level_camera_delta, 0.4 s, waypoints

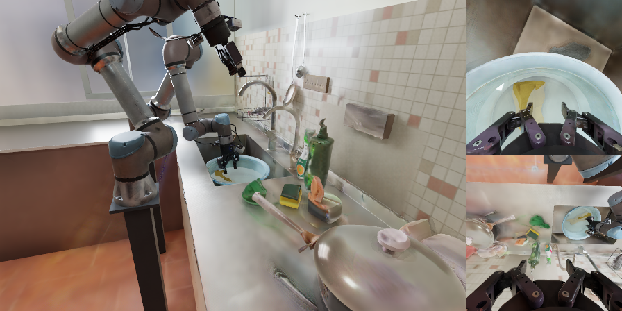R 18 66 833, 47 87 13, -29 2 96, 88. L -16 613 1256, 14 99 1, 77 -11 63, 67. Camera 701, 0 38 92, 100 0 0

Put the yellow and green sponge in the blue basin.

L499467500500500500499
